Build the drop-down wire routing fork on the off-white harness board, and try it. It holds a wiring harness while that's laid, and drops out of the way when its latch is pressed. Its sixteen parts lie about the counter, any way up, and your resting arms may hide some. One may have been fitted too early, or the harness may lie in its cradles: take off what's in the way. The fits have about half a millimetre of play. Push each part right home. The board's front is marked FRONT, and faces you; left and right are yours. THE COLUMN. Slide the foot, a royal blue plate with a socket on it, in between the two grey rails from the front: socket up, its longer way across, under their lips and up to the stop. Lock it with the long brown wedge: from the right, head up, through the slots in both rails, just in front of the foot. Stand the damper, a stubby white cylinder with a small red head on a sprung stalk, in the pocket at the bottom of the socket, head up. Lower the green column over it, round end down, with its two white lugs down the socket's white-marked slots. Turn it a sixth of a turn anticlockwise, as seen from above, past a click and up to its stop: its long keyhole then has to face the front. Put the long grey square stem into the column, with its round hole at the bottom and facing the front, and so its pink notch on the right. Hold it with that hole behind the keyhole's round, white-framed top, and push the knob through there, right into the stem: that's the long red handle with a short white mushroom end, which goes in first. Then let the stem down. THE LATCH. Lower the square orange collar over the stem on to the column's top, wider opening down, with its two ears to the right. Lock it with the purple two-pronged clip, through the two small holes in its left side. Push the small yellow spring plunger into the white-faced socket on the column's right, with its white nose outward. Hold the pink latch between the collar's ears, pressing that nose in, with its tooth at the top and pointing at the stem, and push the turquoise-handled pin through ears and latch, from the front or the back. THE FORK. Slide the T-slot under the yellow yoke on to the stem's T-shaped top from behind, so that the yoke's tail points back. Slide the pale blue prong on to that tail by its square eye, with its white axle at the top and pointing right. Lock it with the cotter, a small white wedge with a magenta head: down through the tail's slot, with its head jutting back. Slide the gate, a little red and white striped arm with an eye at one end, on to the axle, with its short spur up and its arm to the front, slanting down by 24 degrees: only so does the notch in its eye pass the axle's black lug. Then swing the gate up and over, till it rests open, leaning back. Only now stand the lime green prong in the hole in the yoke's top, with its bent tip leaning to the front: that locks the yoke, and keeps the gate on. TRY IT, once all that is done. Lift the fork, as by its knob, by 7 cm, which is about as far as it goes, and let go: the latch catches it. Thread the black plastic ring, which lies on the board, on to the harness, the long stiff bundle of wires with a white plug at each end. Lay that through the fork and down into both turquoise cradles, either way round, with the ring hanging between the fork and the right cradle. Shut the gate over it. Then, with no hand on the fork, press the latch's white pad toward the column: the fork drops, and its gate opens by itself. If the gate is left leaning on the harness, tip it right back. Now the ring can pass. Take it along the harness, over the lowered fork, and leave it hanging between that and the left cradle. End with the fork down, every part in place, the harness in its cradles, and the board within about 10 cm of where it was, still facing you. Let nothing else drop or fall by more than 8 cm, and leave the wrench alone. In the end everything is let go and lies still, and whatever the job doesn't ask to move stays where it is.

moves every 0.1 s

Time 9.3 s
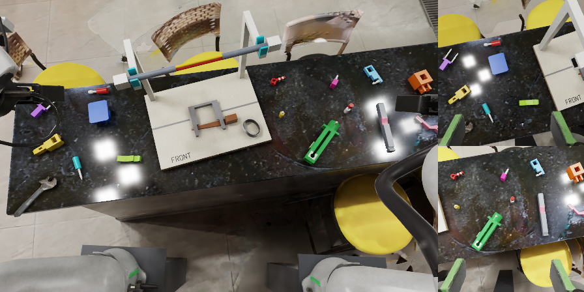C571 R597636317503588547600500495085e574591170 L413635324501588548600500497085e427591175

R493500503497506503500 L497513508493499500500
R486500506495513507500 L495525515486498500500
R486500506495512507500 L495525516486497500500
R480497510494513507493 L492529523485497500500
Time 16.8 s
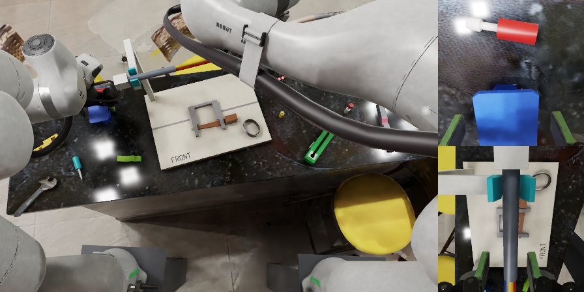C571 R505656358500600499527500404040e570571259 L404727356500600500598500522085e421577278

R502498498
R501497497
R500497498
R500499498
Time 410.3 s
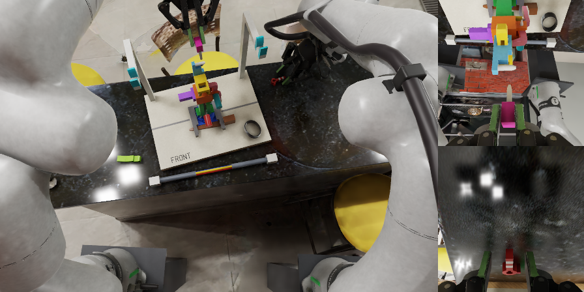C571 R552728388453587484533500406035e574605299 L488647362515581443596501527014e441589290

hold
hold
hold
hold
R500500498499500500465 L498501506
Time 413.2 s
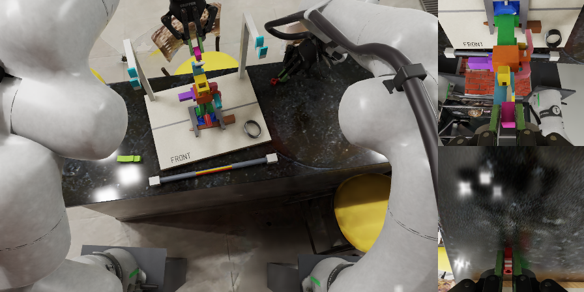C571 R552728388453587484533500406007e574605299 L486662367514579440596503527014e442595296

L496497495
L498498496
L500499497
hold
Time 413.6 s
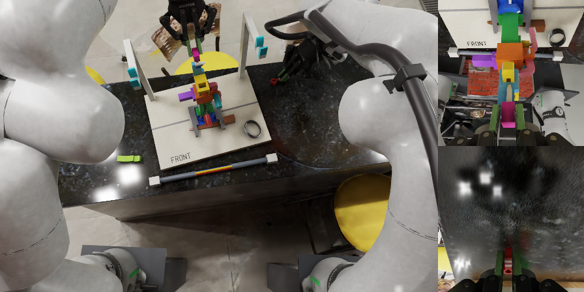C571 R552728388453587484533500406007e574605299 L485661365513580441597504526014e441593295

hold
hold
L499500502
L499500502
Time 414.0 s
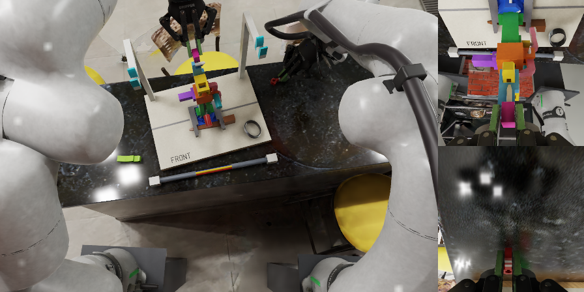C571 R552728388453587484533500406007e574605299 L485661365513580441597504526014e441593295

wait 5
L501500500
L501501500500501500490
hold
hold
L500502500
L500502500
L500502500
L501503500
L501503500
L501503500
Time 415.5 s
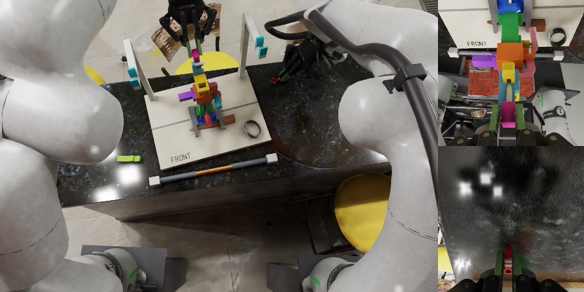C571 R552728388453587484533500406007e574605299 L485662365513579441597504525014e441593295

L501503500
L500503500
L500502500
hold
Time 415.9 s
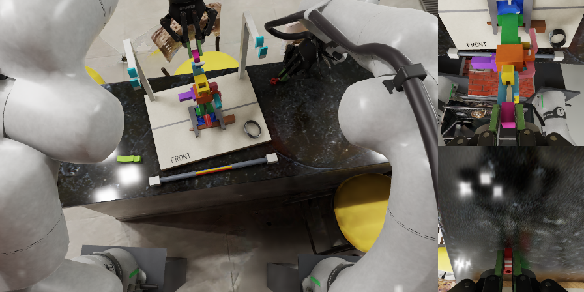C571 R552728388453587484533500406007e574605299 L485663365513579441597504525014e441593295

L500502499
hold
L500502499
hold
L500502499
hold
L499502499
L499502499
L499503499
L499504499
L499505499
L499507499
L499507499
L499507499
L499507499
L499507499
L499507499
L499507499
L499507499
L499507499
L499507499
L499507499
L499507499
L499507499
L499507499
L499504499
L499501499
L499498500
L500495500499500500490
L500495500
L500496500
L500496500
L500495500
L500496500
L500496500
L500496500
L500496500
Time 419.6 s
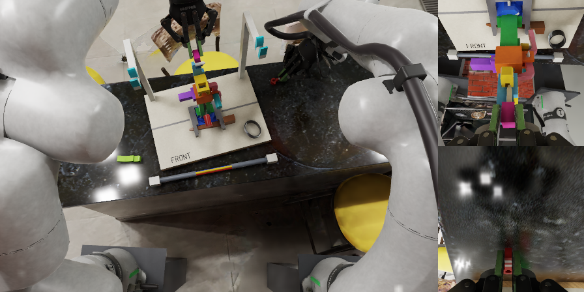C571 R552728388453587484533500406007e574605299 L485663365513580441597503525014e441593295

L499496500
L499497500
L499498500
hold
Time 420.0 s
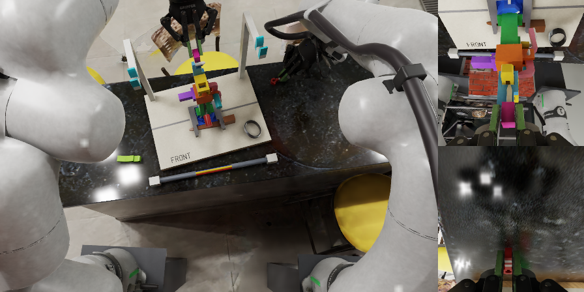C571 R552728388453587484533500406007e574605299 L485662365512579440597503525014e441594296

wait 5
L501500499
L500501498
L500501498
L500502498
L500502498
L500502498
L500503498
L500503498
L500503498
L500503499
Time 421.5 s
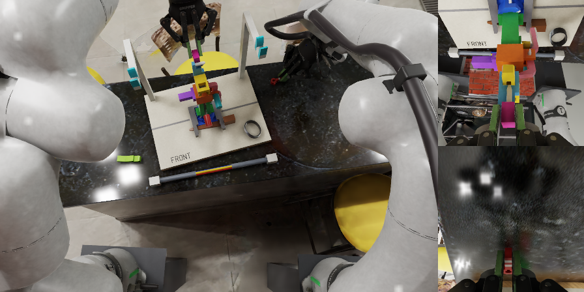C571 R552728388453587484533500406007e574605299 L485663365512579440597504525014e441594296

L500502500
L501502501
L501502501
L501502501
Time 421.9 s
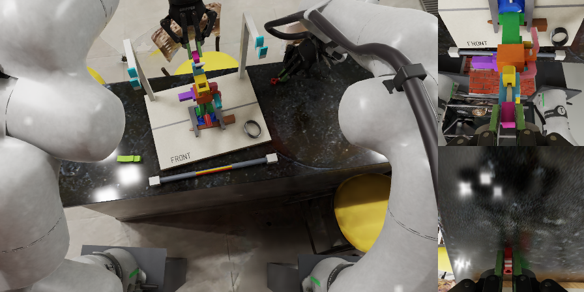C571 R552728388453587484533500406007e574605299 L485663365512578439597504525014e441594296

L501502501
L501501501
L501502502
L501502502
L501504502
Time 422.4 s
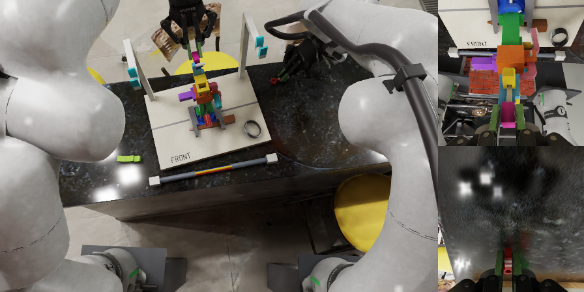C571 R552728388453587484533500406007e574605299 L485664364512578439597504525014e441594296

L501505501
L501504501
L500503501
L500501502
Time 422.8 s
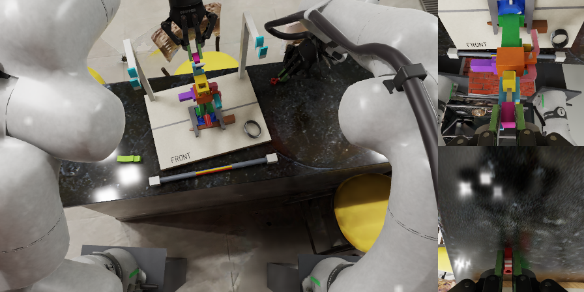C571 R552728388453587484533500406007e574605299 L485665364512578439597504525014e441594296

hold
hold
hold
hold
hold
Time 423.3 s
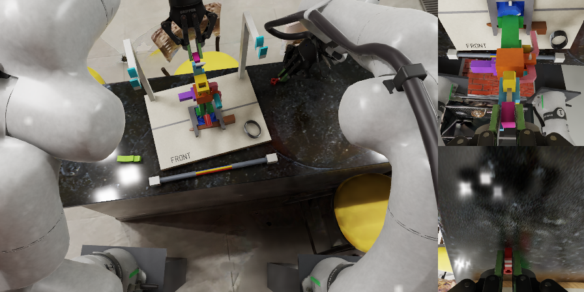C571 R552728388453587484533500406007e574605299 L485665365513579440597504525014e441594296

hold
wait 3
L500504499
L500509499
L500509499
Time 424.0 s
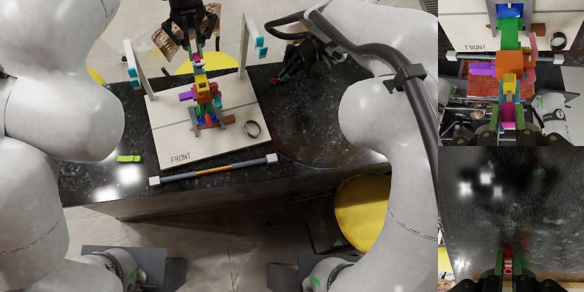C571 R552728388453587484533500406007e574605299 L485666365513579440597504526014e441594296

L500510499500502500490
L500510499
L500510500
L500511500
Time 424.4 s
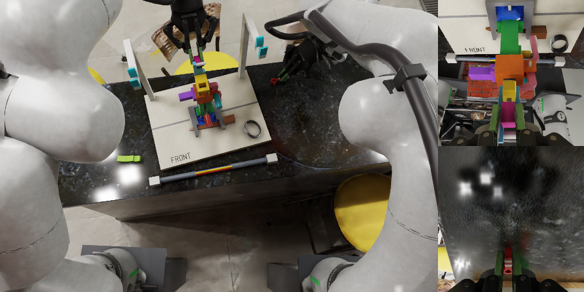C571 R552728388453587484533500406007e574605299 L486669365512579440597504525014e441594295

L500512500
L500512500
L500510501
L500507501
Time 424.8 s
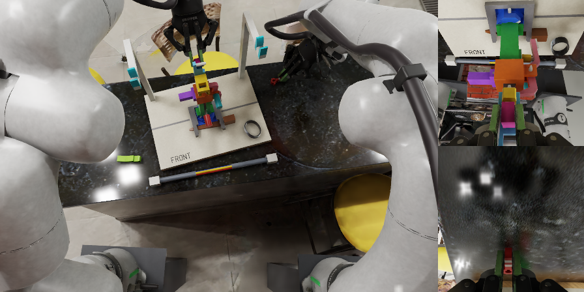C571 R552728388453587484533500406007e574605299 L486671364512579440597504525014e441594295

L500506501
L500505501
L500504501
L500504501
L500504501
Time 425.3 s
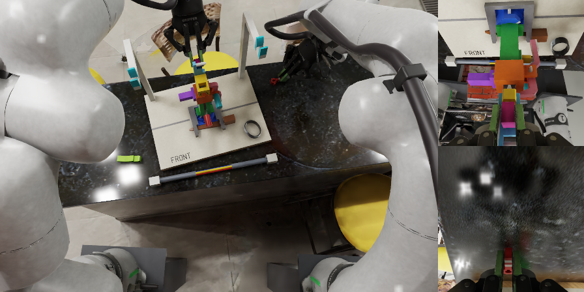C571 R552728388453587484533500406007e574605299 L486671364512579440597504525014e441594295

L500504501
L501504501
L501504501
L501504501
L501504501
L501504501
L501504501
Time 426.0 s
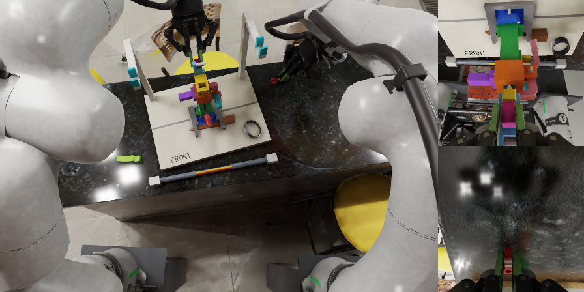C571 R552728388453587484533500406007e574605299 L485671364512579440597503524014e441594296

R499485499 L501504501500501501514
R498470498 L501504501500501501513
R498467498 L501504501500501501513
R493458492494504504493 L501501501500500500505
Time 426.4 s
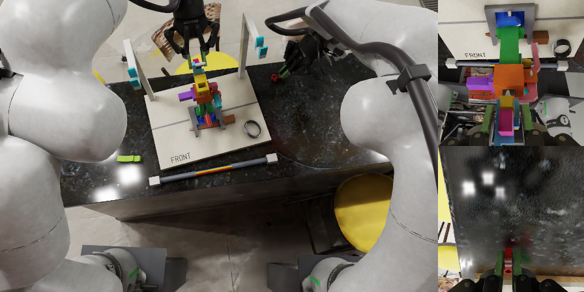C571 R551724390453587485532501405007e574603298 L486674364511579440597504523027e442595296

R488454485488508509493 L500495501
R484456480483511513493 L497481510
R481458481482513515493 L496469518
R479463483482513516493 L491458514
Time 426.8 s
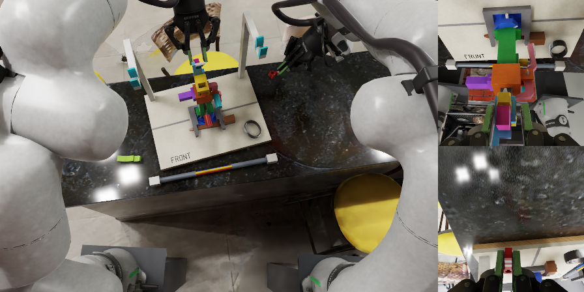C571 R548713385443579478523490403007e577600296 L486670367511580441597503523027e442595297

R477467484482513516493 L487453507
R480473487486511513493 L487460502
R481475489487510512493 L486464489499501500500
R481475488487509512493 L484466477501502499500
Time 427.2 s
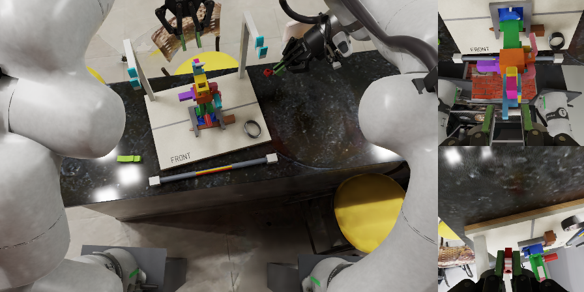C571 R543708381432569475514479403007e579600296 L483660369512581443597502523027e441595296

R480474487487510512493 L482464466502504498500
R485479489490507510493 L483469467502503499500
R485479488490508510493 L481471461504505497500
R484477486489508510493 L480475456507507496500
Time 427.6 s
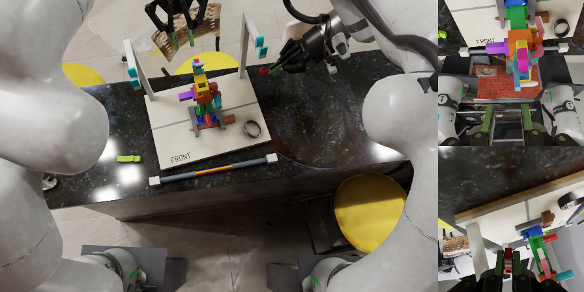C571 R539704379425560474509470405007e581600296 L479651363511583445598499518027e438586288

R482474485488510511493 L479477451509509494500
R486477487490508509493 L482482457507507496500
R486475486490508510493 L481483454508507495505
R485472484488509511493 L480485453510508495505
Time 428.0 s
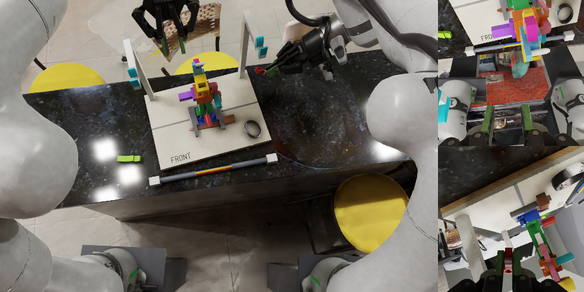C571 R535701377418552475504462408007e582599295 L476644353511586451599493509029e435576274

R483471483487510512493 L478485450511509494500
R481468482486511513493 L476484447513511494500
R479466481485512514493 L474484445515513493500
R482469482487510512493 L477489452513511494500
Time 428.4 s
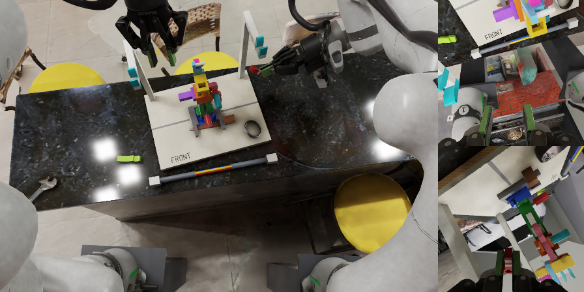C571 R530696373411539477500450413007e583597294 L471639342511591460599486495032e432568256

R481467481486511513493 L476492452514512494500
R479464480484513514493 L475494453515514494500
R477462479482515516493 L473497453516516493505
R477461477481515516493 L472498454517517493505
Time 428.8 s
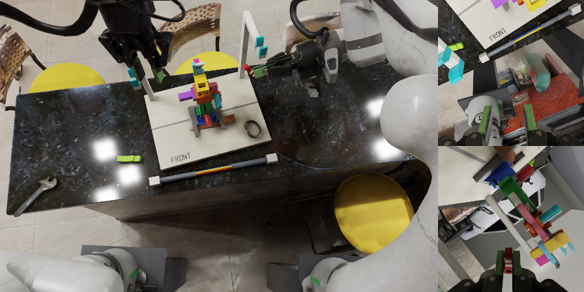C571 R524690369405525483497437423007e584594291 L465636332510595471596482476035e428565236

R478461477481516517493 L472501456517518493506
R479461477481516517493 L472504459517519494500
R480461478481516516493 L474509462516520494500
R481462479482516516493 L476512465516521494500
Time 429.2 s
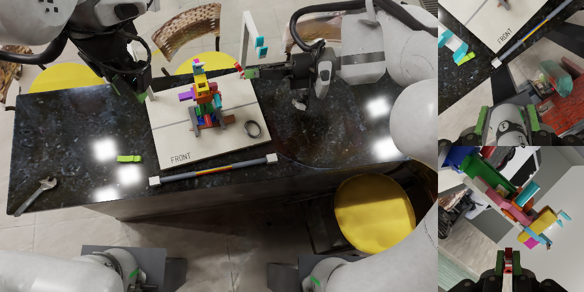C571 R516682364400507494498423437007e584589287 L458636322510598485587484454038e424568216

R482462480482515515493 L477518469514522494500
R484463481483515515493 L477522472514522495500
R485465482484514514493 L477529476512523495500
R486467484485514513493 L478534478511523495500
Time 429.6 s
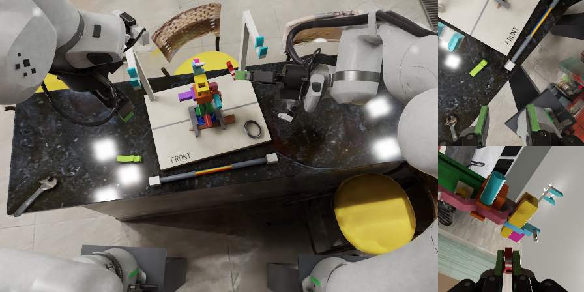C571 R510676359400494508501413451007e583585282 L450641317511599495573489432038e418572203

R487469486486513513493 L478540482510523495500
R488471489487512512493 L479544485509523495500
R493475492490509509493 L486535487506517495500
R492477494493508507493 L488536490505515495500
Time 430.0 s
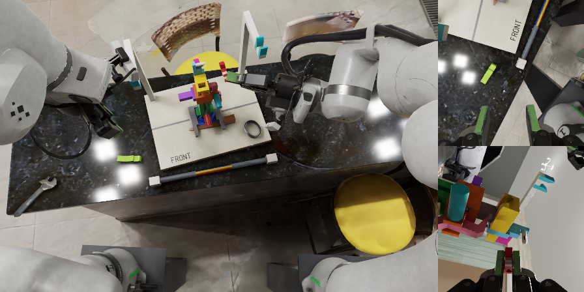C571 R505672356403486518506408462007e581581278 L444652314513599500556493417038e413576196

R490477496494507506493 L488538493505516496500
R488478497495506505493 L487540495504516496500e488507493
R486481497497504504493 L487544496503515496500e490503499
R486484498498503502493 L487545498503514496500
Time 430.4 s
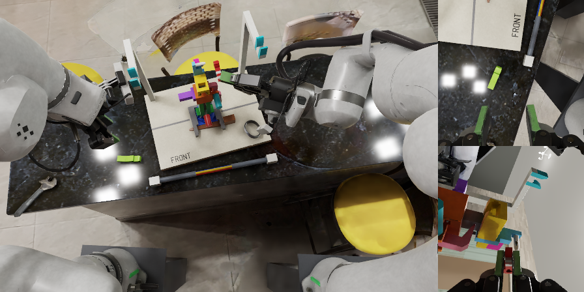C571 R500669354404483522509406466007e580580276 L439664314515599503540496409038e410577195

R486487499499503501493 L486547500503514496500
R490489501499503500493 L490536499501510497500
R495491502500503500493 L491538500500509497500
R499491503500503499493 L491540503500510497500
